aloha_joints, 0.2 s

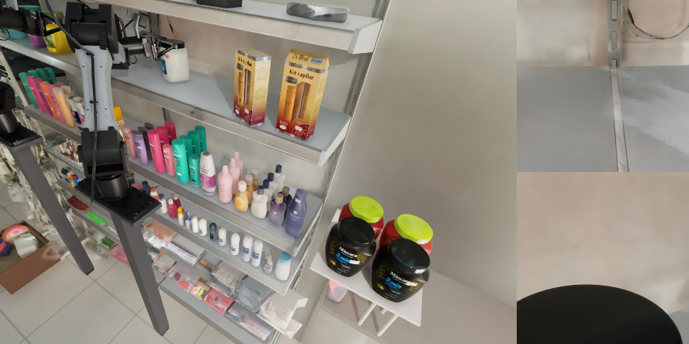R joints 48 135 97 56 77 -19, 485 43 388, 87 -49 7, -49 -87 3, 98. L joints 37 33 32 -13 37 8, 256 320 427, 98 0 -18, 0 -100 0, 98. Camera -242 -742 600, 71 36 -60, 50 -86 8
[0.650, 0.568, 0.562, -0.221, 0.642, 0.136, 1.00, 0.839, 2.361, 1.685, 0.983, 1.341, -0.330, 0.99]

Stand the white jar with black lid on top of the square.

[0.650, 0.568, 0.562, -0.221, 0.642, 0.136, 1.00, 0.810, 2.399, 1.753, 0.978, 1.312, -0.342, 1.00]
